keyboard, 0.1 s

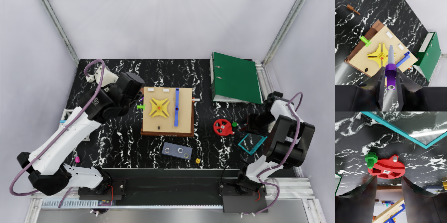R 353 900 444, -18 98 8, -22 4 -98, 40. L -132 619 453, -9 56 82, 68 -57 46, 17. Camera 968, -1 86 51, 100 1 0

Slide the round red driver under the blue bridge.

R> f3 s1 x1 L> x17
